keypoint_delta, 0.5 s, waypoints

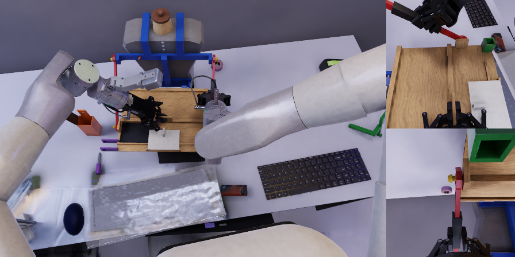R 57 661 385, 3 68 73, -100 2 3, 14. L -90 712 335, 70 71 -6, -1 -8 -100, 5. Camera 848, 0 92 39, 100 0 0

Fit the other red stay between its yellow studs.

R499500500519500499479500500 L500500500500500505500500495
